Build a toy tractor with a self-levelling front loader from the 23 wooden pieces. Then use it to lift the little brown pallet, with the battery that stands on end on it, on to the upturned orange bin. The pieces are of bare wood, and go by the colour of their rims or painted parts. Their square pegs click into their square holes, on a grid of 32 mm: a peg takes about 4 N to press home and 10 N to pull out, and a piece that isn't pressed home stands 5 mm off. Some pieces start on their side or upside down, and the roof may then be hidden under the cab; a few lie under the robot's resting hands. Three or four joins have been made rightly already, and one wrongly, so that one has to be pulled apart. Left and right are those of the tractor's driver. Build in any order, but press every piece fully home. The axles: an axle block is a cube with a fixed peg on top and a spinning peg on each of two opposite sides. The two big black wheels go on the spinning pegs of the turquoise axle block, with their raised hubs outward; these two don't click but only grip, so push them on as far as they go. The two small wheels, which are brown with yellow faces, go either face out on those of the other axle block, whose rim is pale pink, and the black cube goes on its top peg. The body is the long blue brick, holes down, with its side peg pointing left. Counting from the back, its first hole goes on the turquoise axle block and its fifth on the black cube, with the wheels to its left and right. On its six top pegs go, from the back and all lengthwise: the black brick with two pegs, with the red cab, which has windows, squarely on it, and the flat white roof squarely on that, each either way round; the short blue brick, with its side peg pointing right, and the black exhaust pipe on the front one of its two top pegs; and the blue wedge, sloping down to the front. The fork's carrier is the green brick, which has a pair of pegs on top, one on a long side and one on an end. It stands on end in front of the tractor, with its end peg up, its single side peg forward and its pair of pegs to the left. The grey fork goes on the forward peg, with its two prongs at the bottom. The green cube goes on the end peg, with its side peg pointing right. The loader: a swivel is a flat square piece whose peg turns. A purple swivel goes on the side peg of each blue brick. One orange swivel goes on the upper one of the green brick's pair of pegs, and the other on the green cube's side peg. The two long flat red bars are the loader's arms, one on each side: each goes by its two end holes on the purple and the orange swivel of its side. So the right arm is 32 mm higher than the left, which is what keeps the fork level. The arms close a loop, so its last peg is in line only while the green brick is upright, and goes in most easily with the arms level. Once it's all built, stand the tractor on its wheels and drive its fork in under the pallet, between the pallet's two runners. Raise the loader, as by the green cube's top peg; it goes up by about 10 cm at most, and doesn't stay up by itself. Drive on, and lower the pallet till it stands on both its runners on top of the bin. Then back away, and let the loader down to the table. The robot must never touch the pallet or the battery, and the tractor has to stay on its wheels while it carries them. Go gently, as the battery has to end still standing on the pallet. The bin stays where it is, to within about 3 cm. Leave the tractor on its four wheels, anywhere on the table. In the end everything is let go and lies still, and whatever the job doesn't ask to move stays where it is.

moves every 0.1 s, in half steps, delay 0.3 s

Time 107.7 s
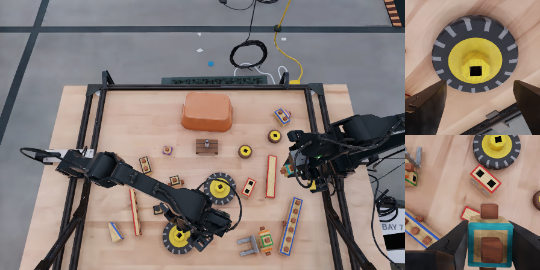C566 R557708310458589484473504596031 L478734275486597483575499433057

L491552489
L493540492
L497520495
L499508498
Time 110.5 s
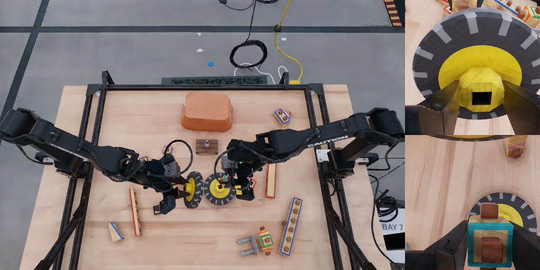C566 R511723305450583474489524596031 L486716306580559491513469406034

L523504501
L508500498
hold
hold
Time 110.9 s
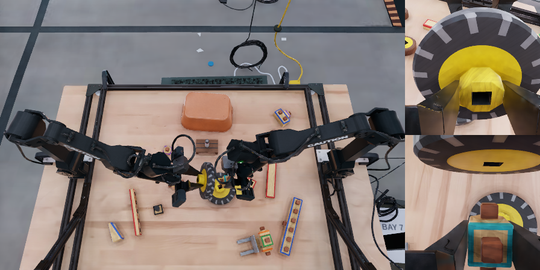C566 R511723305450583474489524596031 L496716311587550495510474404034

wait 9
L513500502501500502490
L524504502
L528502500
L523504501502500503490
L513502499
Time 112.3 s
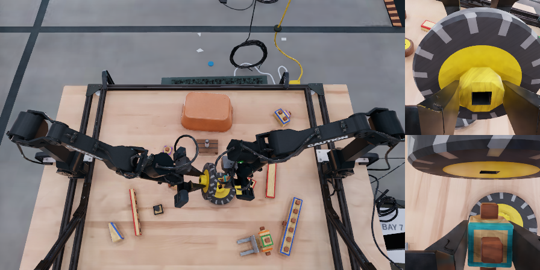C566 R511723305450583474489524596031 L498716311587550495510473404034

L504504500
L500504500
hold
hold
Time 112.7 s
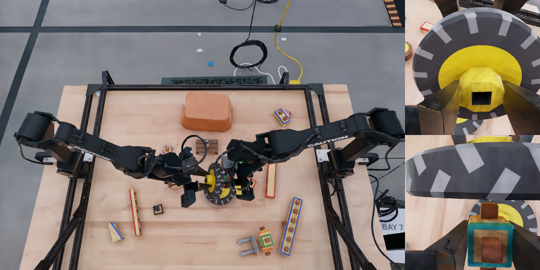C566 R511723305450583474489524596031 L501716311586551496511474404034

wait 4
L500504500
L503502501499498498490
hold
L503504498
L504504500
L505502502
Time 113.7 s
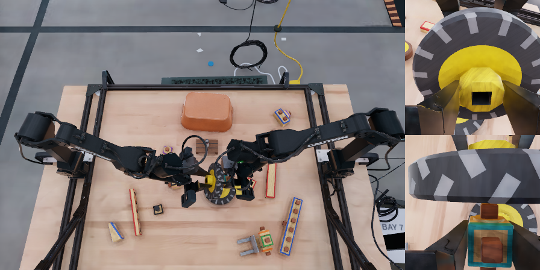C566 R511723305450583474489524596031 L502717311586551496511474404034

L506500503
L505500502
L505500502
hold
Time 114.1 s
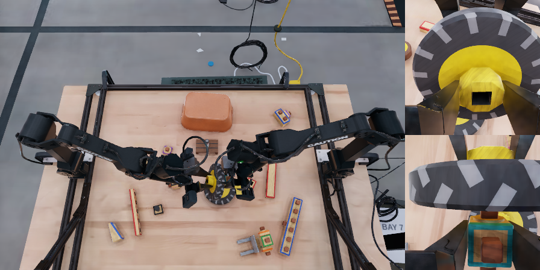C566 R511723305450583474489524596031 L502718311586551496511474404034

hold
hold
hold
hold
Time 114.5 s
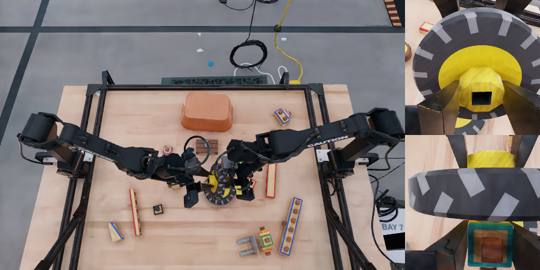C566 R511723305451583473489524596031 L503718311586551496511474404034

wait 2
R498498501 L503502501
R498500501498500501490 L506502499
R498496501 L507502501
R498496501499500503490 L506502499
R497498499 L507502501
R497498499 L507502501
R496492500 L505500502
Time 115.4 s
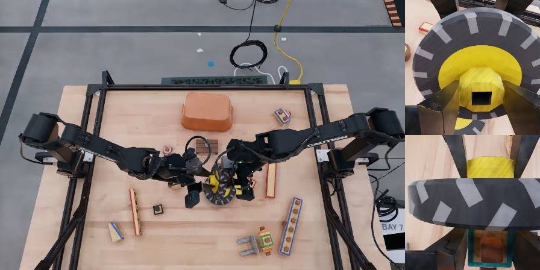C566 R511723305451583473489525596031 L504718311586551496511474404034

R492490502 L505500502
R492490502500500504490 L504500502
R494492501
R496492500
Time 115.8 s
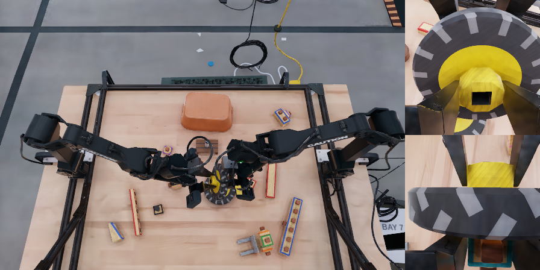C566 R511723305451583473489525596031 L505718311586551496511474404034

R494492501
R496494500
R496494500
R494492501
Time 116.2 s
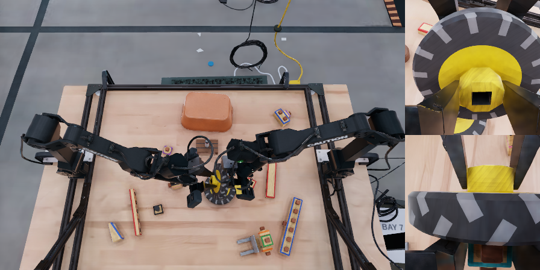C566 R511723305451583473489525596031 L506718311586551496511474404034

R494492501
R496494500
R496494500
R500500500500500500514 L500500500
R507508501499500498509 L497502499
R504506500499500498507 L497504499
R503504501
R510484506 L476496502500502504490
R521468509 L454490508503502505490
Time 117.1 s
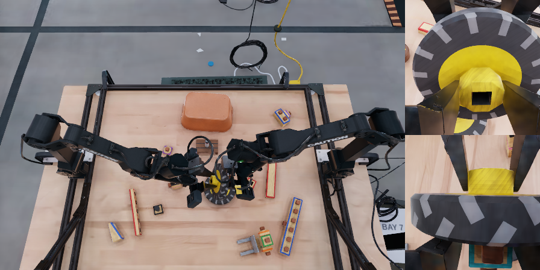C566 R511723305450582473489525596040 L505719311586551496511474404034

R537464509502508496500 L420486513507504512490
R548470507507518492500 L395482518510508517490
R532522496518538487500 L374482521514512524490
R509570488527556487500 L366486523515514531490
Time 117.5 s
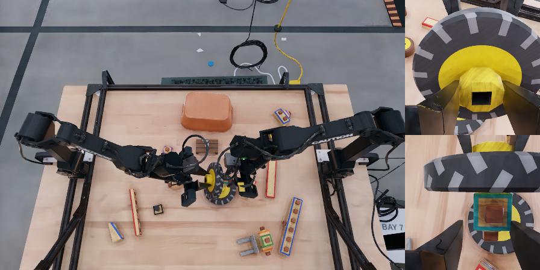C566 R514719306451583473489525596040 L499718312584554496511475404034

R492588486524554493500 L361484523514514533490
R484578495519544501500 L361482523514516533490
R479556500511522503500 L366482523513516532490
R481538504504508502500 L368480522510516529490
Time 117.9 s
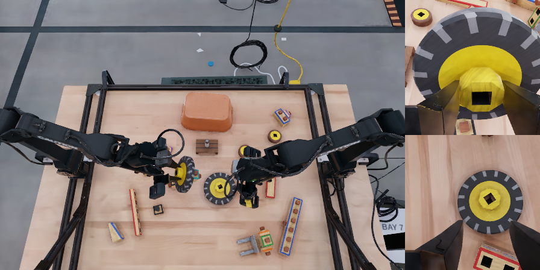C566 R518726305453588498518511598040 L475713317573568495507486401034

R490518506 L385482519507512524490
R497508502 L401484517505508518490
L428490511503506510490
L448492509501504506490
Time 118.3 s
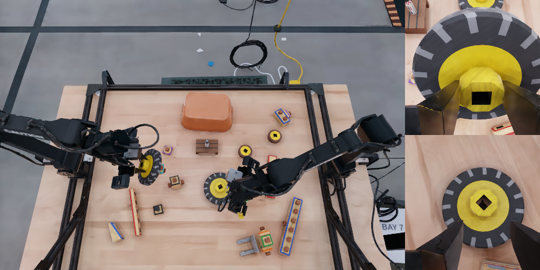C566 R514736306452587511532505595040 L449709322556582494498494400034

L473496506
L491498500
hold
hold
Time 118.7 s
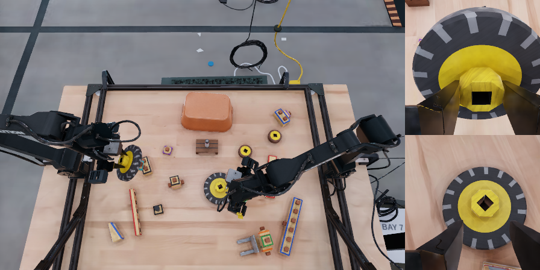C566 R514737306452587511531505595040 L435707324550586494495496400034

hold
hold
R491518505502502499517
R480538509501502497517
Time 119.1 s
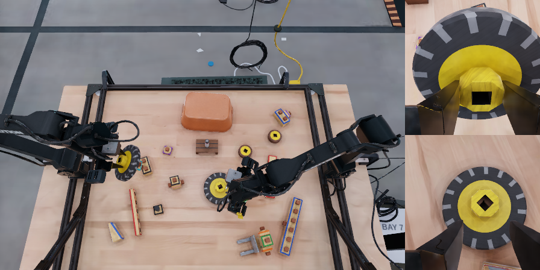C566 R514737306452587511531505595040 L435707324550586494495496400034

R472552511501502497511
R467556512
R473546509
R480532505
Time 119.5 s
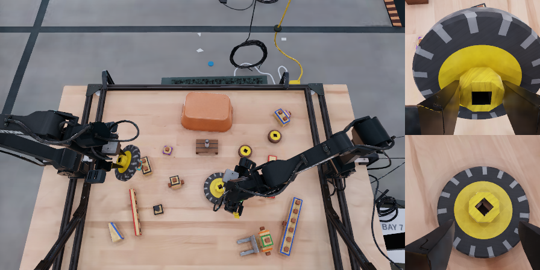C566 R512742307454588512533504594055 L435707324550586494495496400034

R489516501
R497504499
hold
hold
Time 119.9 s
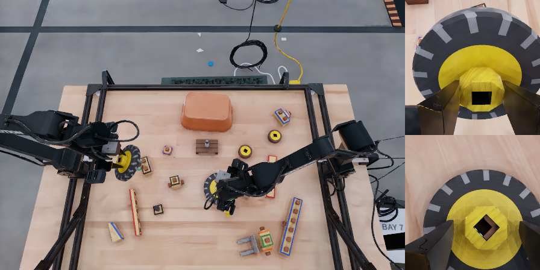C566 R507750309454588512533504594056 L435707324550586494495496400034

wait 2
R500500500499500503460 L521500488503500489490
R500500500500500500460 L543500478507498480490
R500500500500500500460 L572500464512494456490
R500500500500500500467 L590498456515490437490
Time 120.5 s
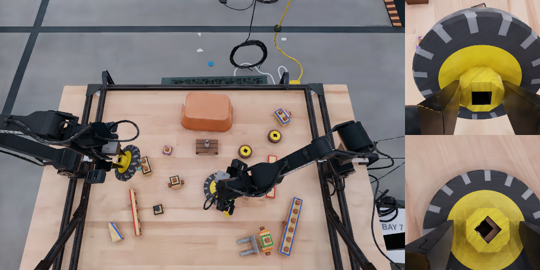C566 R507750309454588512533504594050 L435707324551586494494496400034

R500500500500500500467 L598498454508484424490
R500500500500500500467 L595494457500480419490
R500480500 L596494462490476421490
R502460499 L595492465482476423490
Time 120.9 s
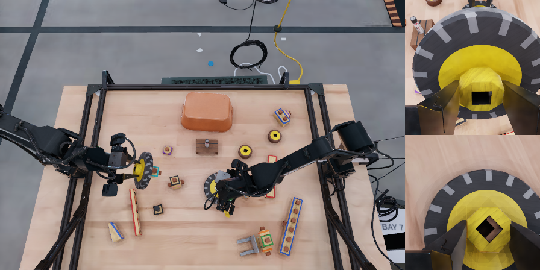C566 R507750309454588512533504594034 L450707316576565503499505400034

R507432496498502524490 L591488478478480437490
R515418494495504549490 L586486486478486448490
R525418491491506565490 L567484497484490468490
R528424489486508572490 L546490504492496486490
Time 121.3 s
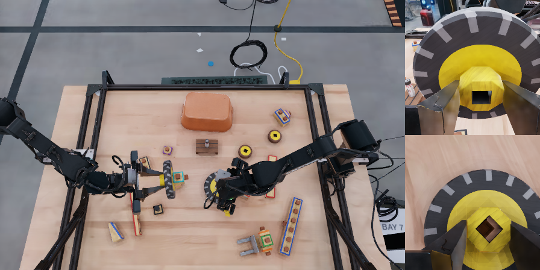C566 R507745309452587512532505594034 L469706309598517513515494401034

R530434488478510575490 L524494505
R532436487472512573490 L510502501
R533438488468512569490
R533436486464510566490
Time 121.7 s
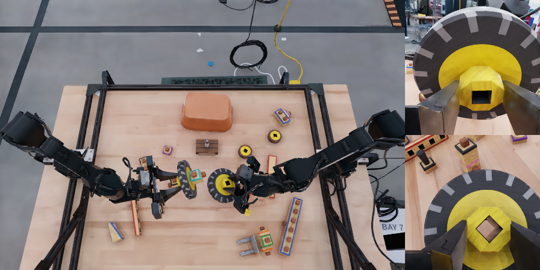C566 R511728307420559509529526592034 L481704308598500518518482403034

R531434482458510563490
R530434481456508560490
R502448476461506545490
R476464474470504533490
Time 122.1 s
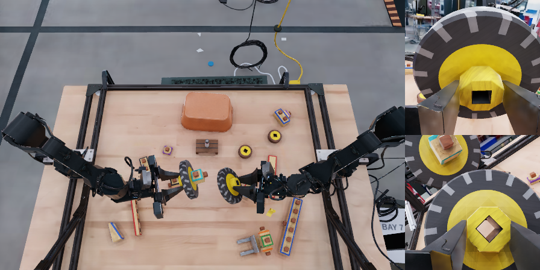C566 R517713304402517507516557581034 L482704308598500518518482403034

R464486481483502519490
R465500487494500506490
R479504496
R492502498
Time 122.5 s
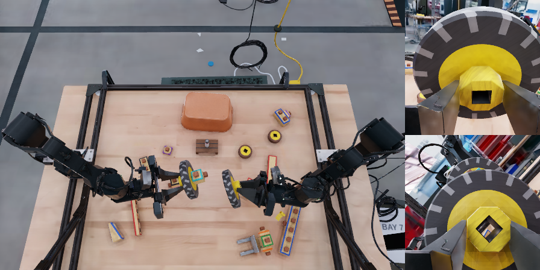C566 R517703301401490511500577564034 L482704308598500518518482403034

hold
hold
R486486515499502503490
R474474531
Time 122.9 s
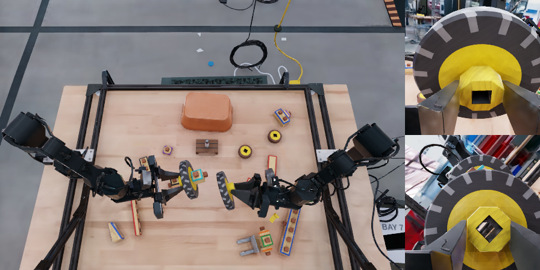C566 R514703300401489511499577563034 L482704308598500518518482403034

R465462543499504503490
R461458545
R467464539
R476472530499502503490
R486484512
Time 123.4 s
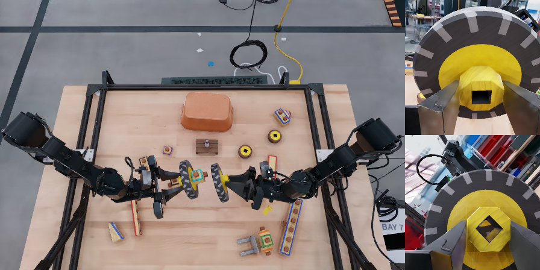C566 R509698306402489513499578563034 L482704308598500518518482403034

R496492505
hold
hold
hold
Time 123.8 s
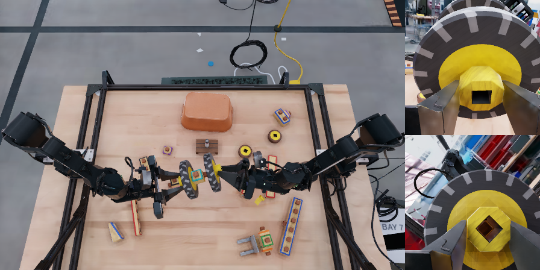C566 R504694311402488514499578563034 L482704308598500518518482403034

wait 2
R498500501
hold
R497500499499498498490
R495502496
R494502497
R490502499
R489504497
R491502496
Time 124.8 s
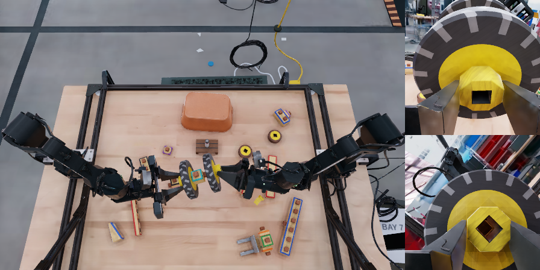C566 R504694311402489513499578562034 L482704308598500518518482403034

R492504498
R492502498 L500500500
R494502497 L501498502
R494500497
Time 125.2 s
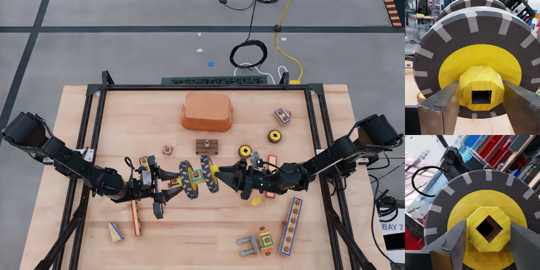C566 R502695310402489513499578562034 L482704308598500518518482403034

R492502498
R492502498 L501498502499498498490
R494502497 L501496502
R495504496 L501496502
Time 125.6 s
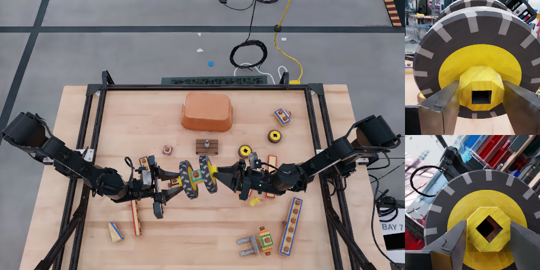C566 R501695310402489514500578562034 L482704308598500518518482403034

R497502495
R498502497
hold
hold
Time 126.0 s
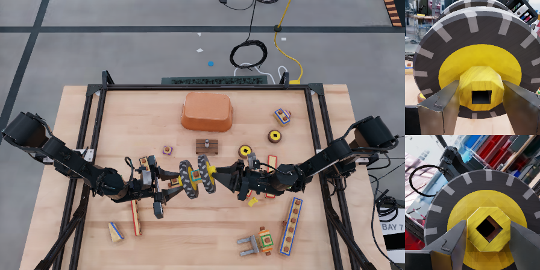C566 R500695310402488514500578562034 L482704308598500518518482403034

L501496502
L501496502
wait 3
R498500501500500500514 L500500500
R502500503500502500508 L497502499500500500490
R501500502500500500507
hold
R520504495 L501506486501500502490
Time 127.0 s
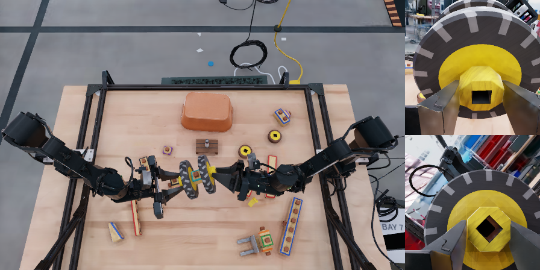C566 R500695310402488514500578562038 L482704308598500518518482403034

R543506491 L503514473501502502490
R574514481510494490500 L508524454503506505490
R592520476523490480500 L509532442502508508490
R592530471542480465500 L511536427502512512490
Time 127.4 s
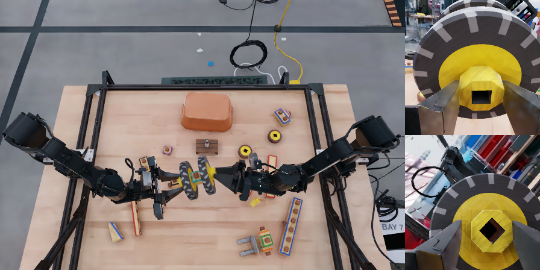C566 R503695309402488513499579562042 L482705306598501518518483403034

R582538470555474455500 L512544420503514514490
R571538471562468451500 L513550417506516515490
R564536471560464452500 L513554417507516517490
R560530475558462456500 L512558420507516517490
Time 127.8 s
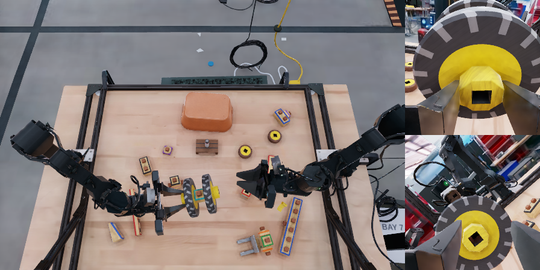C566 R519698304400502503504565576042 L484712294599507511512486402034

R559530474558458456500 L512562424508516514490
R556530473556456457500 L510564444506512510490
R555530476556454457500 L507562459505508509490
R555534476553452456500 L504556479503504505490
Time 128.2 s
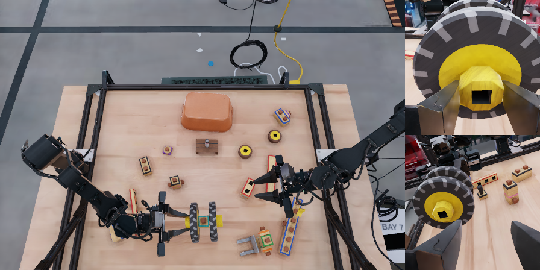C566 R532707296408536486496528596042 L486723278598518501503492400034

R555534476551450455500 L501548490
R555536476548446455500 L501536497
R555536476545446454500 L500528500
R559540474542444453500 L500514500
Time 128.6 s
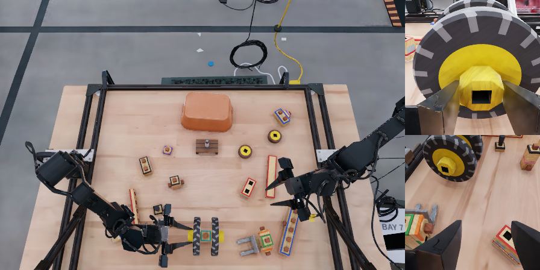C566 R544715291430568479468496595042 L487735272597524497498495400034

R563542473541444454500 L499504498
R565546472535444453500
R568552473534446451500
R558558476528456456500
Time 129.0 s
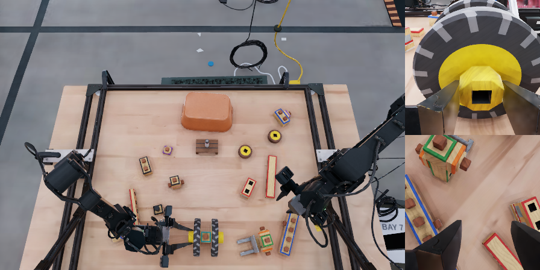C566 R558723286463591483432486572042 L487740271597523496497495400034

R550562479522462462500
R526554490511478478500
R510544497504490491500
R501526502
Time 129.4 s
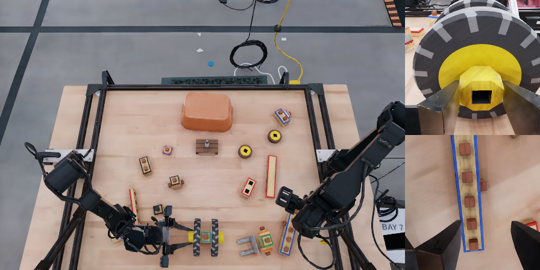C566 R572734282497600497409498542042 L487740271597524496497495400034

R501510502
hold
hold
hold
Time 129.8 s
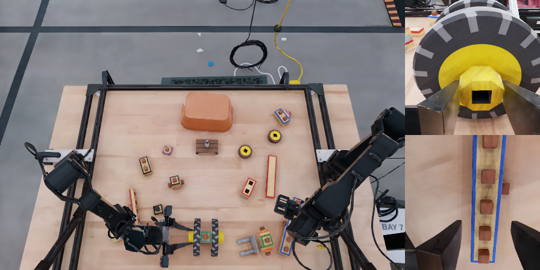C566 R575741281504600500407504536042 L487740271597523496498495400034

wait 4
R502496503489502501512 L500502500500500500523
R504490507476504502512 L501500502500500500523
R506484506457506509508 L501498502500500500520
R505482504443506514500 L497504499
R498496492435504523500 L478500498
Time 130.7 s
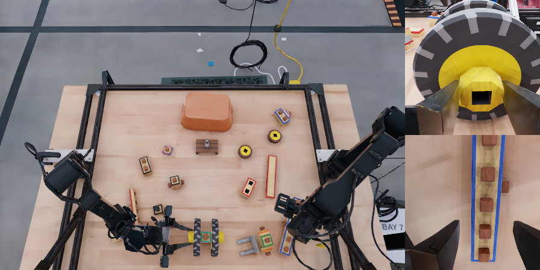C566 R575741282503600496407504537049 L488740271597523496498495400044

R492510482433500529500 L459494500
R492516477443496530500 L429482508503502505500
R491514480454494528500 L409476515507502508500
R493516479473496518500 L403464539515506522500
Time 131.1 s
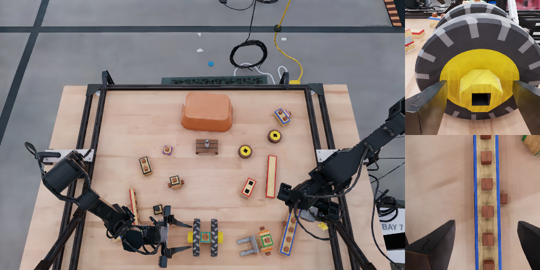C566 R575738280492590458408509537053 L485739271597523496497495400056

R493520479486498508500 L406454562522510531500
R496512484 L414450579523514544500
R498506497 L417448581521516550500
L420446587515514556500
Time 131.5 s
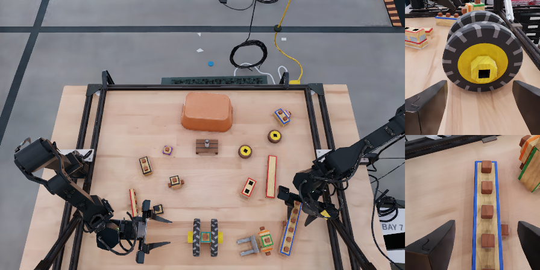C566 R573740276481573435406504533053 L468731276595531495495500400056

L421446588509514557500
L425446586500512553500
L427448587496510550500
L439452576494506538500
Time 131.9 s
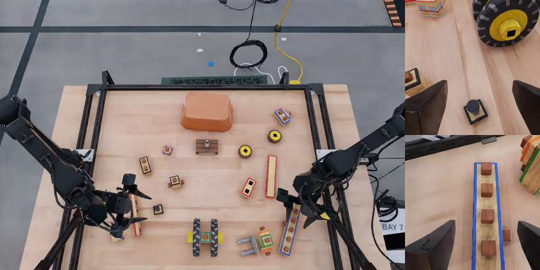C566 R572742274480572434406504533053 L453720293577563493484509402056

L449458561492504527500
L463472544495502516500
L473480534497502511500
L487492517498502505500
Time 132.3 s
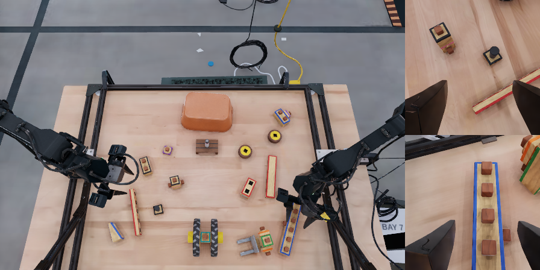C566 R572742274480572434406504533053 L440710309554583487477500403056

L496496505
hold
hold
hold
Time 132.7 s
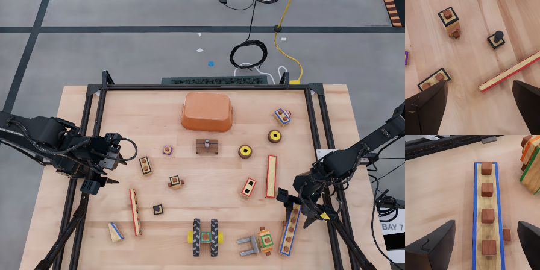C566 R572742274480572434406504533053 L435707314548586485476496403056

hold
R490516487
R482530473502502499500
R479542459
R481548454
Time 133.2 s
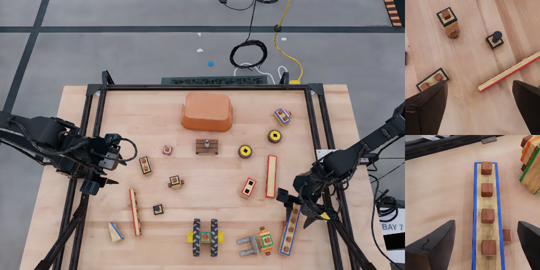C566 R572742274480572434406504533053 L435707314548586484476496403056

R486538462
R490528474
R495514487
R499504494
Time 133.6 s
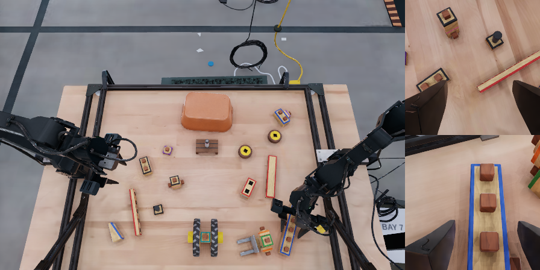C566 R569750266480573435406504533053 L435707314548586484476496403056

hold
hold
R500500500498500501460
R498500501498500501460
